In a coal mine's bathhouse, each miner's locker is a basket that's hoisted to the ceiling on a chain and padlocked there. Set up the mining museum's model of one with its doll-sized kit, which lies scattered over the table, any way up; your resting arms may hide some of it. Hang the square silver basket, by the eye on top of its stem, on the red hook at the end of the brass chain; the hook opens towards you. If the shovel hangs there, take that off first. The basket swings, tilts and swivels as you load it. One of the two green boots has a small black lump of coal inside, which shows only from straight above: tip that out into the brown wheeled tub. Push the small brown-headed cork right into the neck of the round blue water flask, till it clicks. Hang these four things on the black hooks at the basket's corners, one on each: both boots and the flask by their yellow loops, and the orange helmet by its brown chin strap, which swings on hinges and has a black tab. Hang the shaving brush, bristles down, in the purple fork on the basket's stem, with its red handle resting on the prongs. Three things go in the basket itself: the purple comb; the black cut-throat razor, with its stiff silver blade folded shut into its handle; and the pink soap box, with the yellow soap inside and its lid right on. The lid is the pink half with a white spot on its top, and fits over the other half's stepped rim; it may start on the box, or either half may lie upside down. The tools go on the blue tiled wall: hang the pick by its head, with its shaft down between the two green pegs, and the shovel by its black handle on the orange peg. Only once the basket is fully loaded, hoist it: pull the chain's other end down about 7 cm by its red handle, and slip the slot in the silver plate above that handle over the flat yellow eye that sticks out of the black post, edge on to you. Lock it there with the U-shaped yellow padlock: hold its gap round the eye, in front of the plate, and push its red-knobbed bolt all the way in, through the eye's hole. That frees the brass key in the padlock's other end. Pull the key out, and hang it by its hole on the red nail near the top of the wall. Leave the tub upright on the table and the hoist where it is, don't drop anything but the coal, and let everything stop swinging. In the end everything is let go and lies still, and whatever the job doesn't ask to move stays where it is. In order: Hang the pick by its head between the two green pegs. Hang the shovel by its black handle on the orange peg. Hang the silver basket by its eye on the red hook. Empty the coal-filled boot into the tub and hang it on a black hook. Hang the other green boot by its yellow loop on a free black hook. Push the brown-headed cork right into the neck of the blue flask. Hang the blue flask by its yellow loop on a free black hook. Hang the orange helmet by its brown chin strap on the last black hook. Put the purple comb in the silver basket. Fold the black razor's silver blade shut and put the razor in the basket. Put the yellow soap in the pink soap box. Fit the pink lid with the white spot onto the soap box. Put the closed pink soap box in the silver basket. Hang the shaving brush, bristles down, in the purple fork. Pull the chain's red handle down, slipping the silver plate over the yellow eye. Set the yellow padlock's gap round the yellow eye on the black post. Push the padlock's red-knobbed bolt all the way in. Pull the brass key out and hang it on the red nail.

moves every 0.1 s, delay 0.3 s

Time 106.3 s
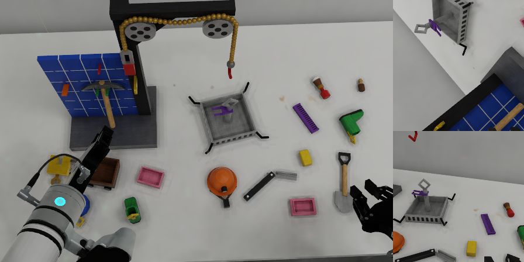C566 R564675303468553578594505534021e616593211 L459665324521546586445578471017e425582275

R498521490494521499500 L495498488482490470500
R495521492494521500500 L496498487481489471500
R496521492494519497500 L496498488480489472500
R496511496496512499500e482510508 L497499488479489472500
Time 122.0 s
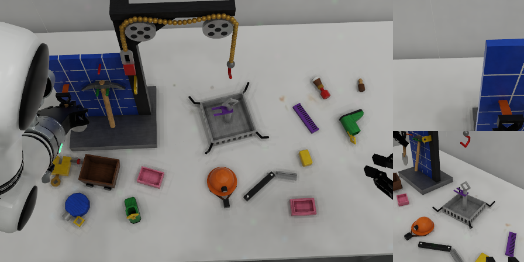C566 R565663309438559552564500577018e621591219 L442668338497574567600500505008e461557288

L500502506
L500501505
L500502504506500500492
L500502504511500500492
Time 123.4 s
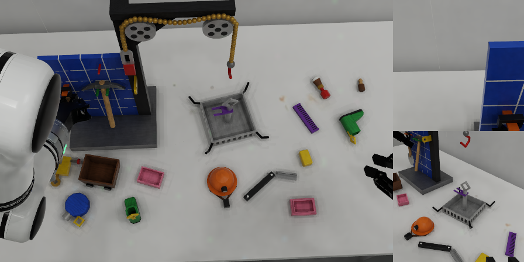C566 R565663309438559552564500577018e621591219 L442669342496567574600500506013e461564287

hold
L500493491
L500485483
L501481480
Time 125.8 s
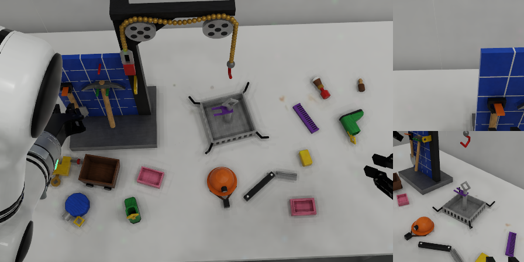C566 R565663309438559552564500577018e621591219 L442661334496568574600500506017e463559288

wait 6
R490505503501502501504 L504501492500508500500
R479510506501504502500 L508502483500516499500
R464515509500506504500 L508504475499519499500
R458517514501507504500 L510503474499520499500
R453517520501505503500 L510503475500520499500
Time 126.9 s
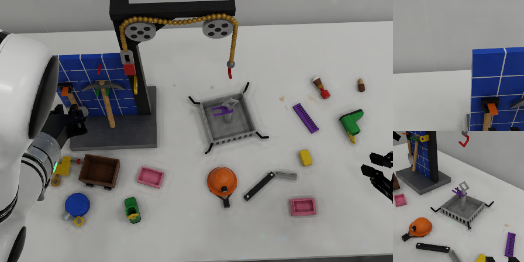C566 R562665310439559553566500575020e620592219 L444661332502567574600499497017e461560288

R455517525500504501500 L510503475501520499500
R457515532500501497500 L511503475503520498500
R462512532500498496500 L512503475503520498500e476520494
R479503526503496494500 L506503484501512499500e484510497
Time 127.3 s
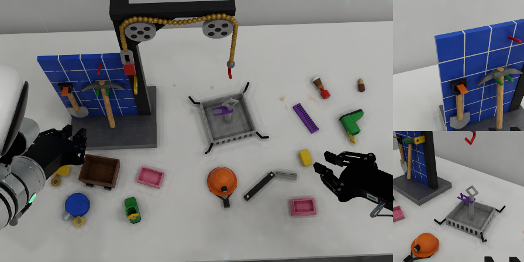C566 R546673315441557558572504569021e614600224 L449662323524567570595498469017e454567287

R476507523500498495500e464528505 L504501486502511498500
R466515524497499495500 L508501482505517498500
R462512523497499497500 L510503476505519498500
R468508519499498498500 L511503476505518497500
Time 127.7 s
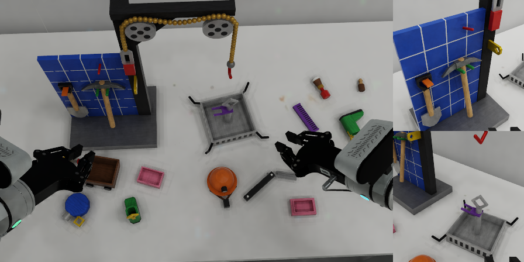C566 R533677325444560557572502569021e609604240 L453663315541564564585498448017e447574285

R484505511 L506502485502510498500
R494500504 L501502494
hold
hold
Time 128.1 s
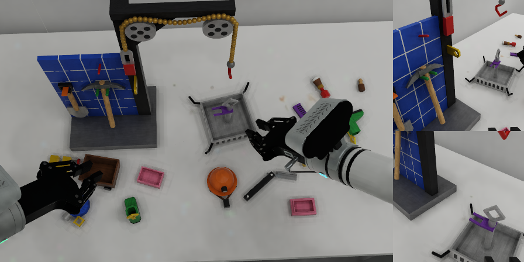C566 R521682333446564554571500570021e595612245 L457663306558559556570500428017e441580282

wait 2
R495503507
R489506514
R483505518
R483504517
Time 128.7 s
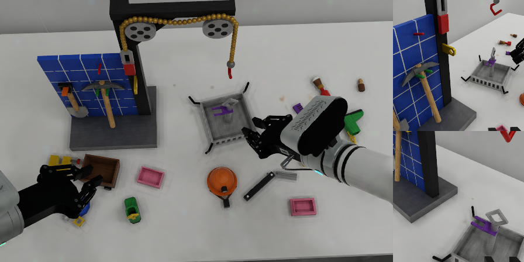C566 R521683334446565554571500570021e593612247 L457663306558559556570500428017e441581282

R487503513499500500500
R490503510
R491504508
R492504507e498494515
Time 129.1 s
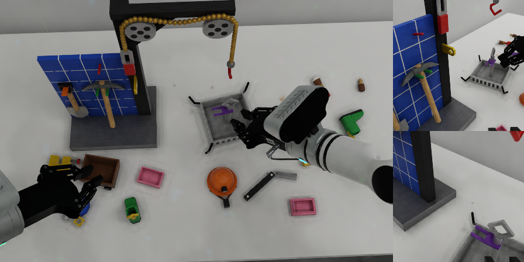C566 R516685340447565554571500570021e588612254 L457663306558559556569500428017e441581282

R494502504e501494513
R499502506
R499503506
R497504505
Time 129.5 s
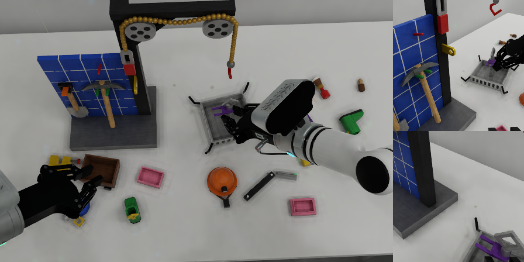C566 R512687342446565553571501570021e585611259 L457663306558559556569500428017e441581282

R495503504
R497502503
R498500501
R499500500500500500479
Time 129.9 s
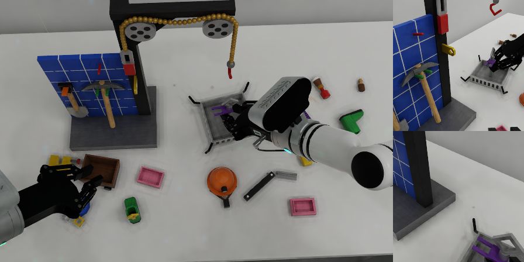C566 R511689344447565554571500570021e584609262 L457663306558559556569500428017e441581282

R499501501501500500479
R499501501500500500489e502496506
R499500500500500501490e502496505
R501500500500500500490
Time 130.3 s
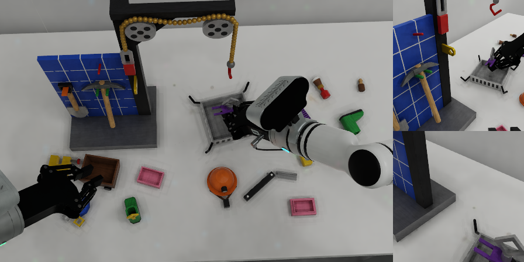C566 R511689345447565554571500570011e584609263 L457663306558559556569500428017e441581282

R502500501500501500490
hold
hold
hold
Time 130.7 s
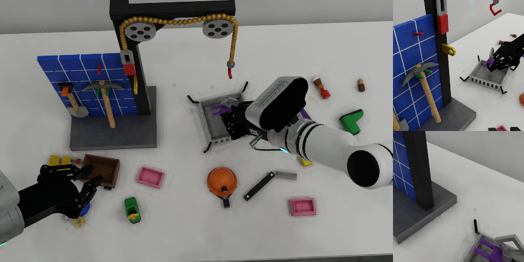C566 R510689345446565554572501570011e584608264 L457663306558559556569500428017e441581282

hold
hold
R500489496
R500477491
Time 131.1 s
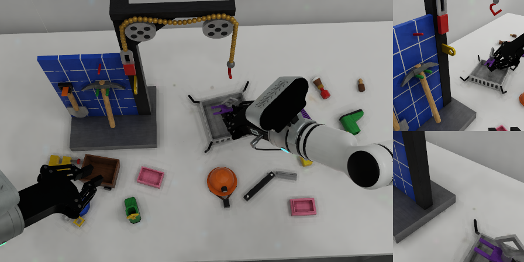C566 R510689345447565554572500570011e584609263 L457663306558559556569500428017e441581282

R501464489500499499490
R501459485498500499490
R501452486497500498490
R501451486495500497490e515491509
R499456495496499498490e513486521
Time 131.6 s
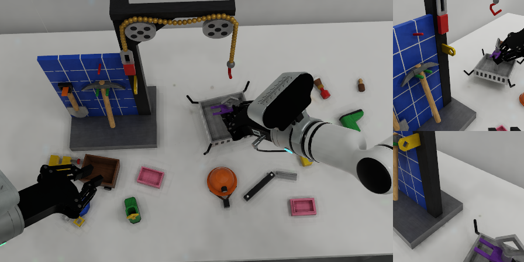C566 R510679340446566552571503570011e587611257 L457663306558559556569500428017e441581282

R499464504498498497490
R500480505
R499491503
R501499501
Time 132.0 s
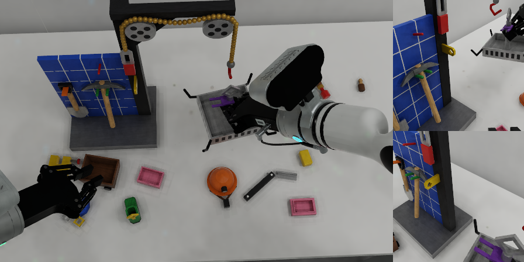C566 R509661335448571547571506570011e591609259 L457663306558559556569500428017e441581282

R501498502
R501498502
R501498502
R500498502
